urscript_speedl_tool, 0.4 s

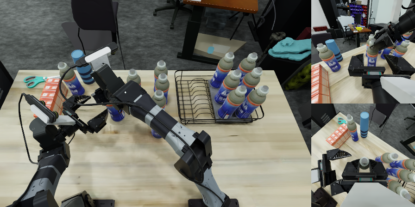R -193 612 418, -43 70 57, 78 -2 62, 38. L -227 628 361, 59 9 80, 80 0 -60, 92. Camera 848, 1 86 50, 100 -1 0

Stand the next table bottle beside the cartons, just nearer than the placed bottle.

speedl(in_tool([-0.004, -0.002, 0.007, 0.01, -0.01, -0.02]), a=5) # right
rq_move(255) # right
speedl(in_tool([0.000, -0.001, 0.005, 0.00, 0.00, 0.00]), a=5) # left
rq_move(2) # left
